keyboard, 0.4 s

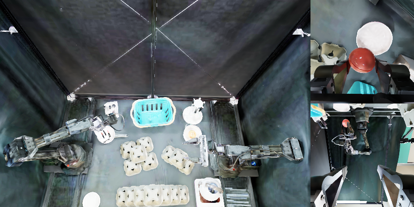R 169 967 217, -100 4 2, -2 0 -100, 61. L -268 1111 348, 17 98 10, -54 1 84, 44. Camera 1254, 2 90 44, 100 -2 0

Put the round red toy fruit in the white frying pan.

L> a12 f65 w15 q4 x13
